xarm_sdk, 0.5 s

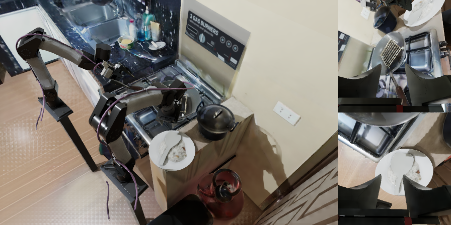R 290 -297 106, 29 15 -95, 45 -89 -1, 50. L 315 -13 175, 16 -96 -24, -78 3 -63, 56. Camera -155 -727 926, 47 44 -77, 69 -73 0
right.set_servo_cartesian([289.8, -297.3, 106.4, -179.5, -18.9, 26.7])
right.set_gripper_position(485)
left.set_servo_cartesian([314.8, -12.6, 175.1, -110.8, -47.9, -155.1])
left.set_gripper_position(546)

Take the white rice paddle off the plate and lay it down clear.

right.set_servo_cartesian([231.8, -337.5, 102.9, -180.1, -13.8, 23.7])
right.set_gripper_position(430)
left.set_servo_cartesian([299.3, -46.1, 147.8, -109.5, -38.3, -162.7])
left.set_gripper_position(479)
